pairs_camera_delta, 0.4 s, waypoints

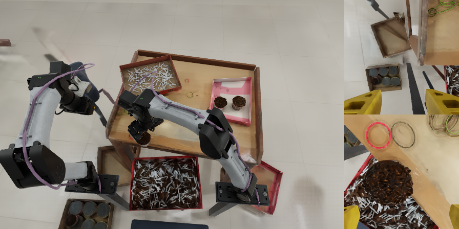R -109 66 866, -10 44 89, 76 -55 35, 84. L -354 -17 819, 4 30 95, 99 12 -8, 40. Camera 881, 0 -52 -85

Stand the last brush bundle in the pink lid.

R: position x=-13 y=+0 z=-7 rotation rx=+1.2 ry=+1.6 rz=+3.8 grip=+1 | L: position x=+0 y=+0 z=+0 grip=+1
